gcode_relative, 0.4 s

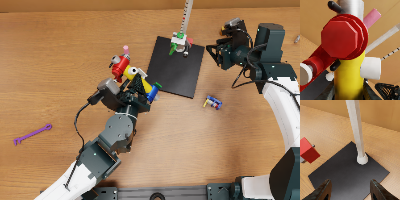R 442 -172 233, 65 54 -54, 53 -83 -18, 44. L 306 73 301, 97 -20 -10, -7 -70 71, 28. Camera 34 43 928, 32 -1 -95, -3 -100 0

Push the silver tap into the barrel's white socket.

T1 G91 G1 X31.7 Y-43.9 Z-18.8 A-1.1 B3.1 C-9.4 S45.4
T2 G91 G1 X0.6 Y-11.9 Z-16.9 A7.1 B1.6 C-6.6 S0.0
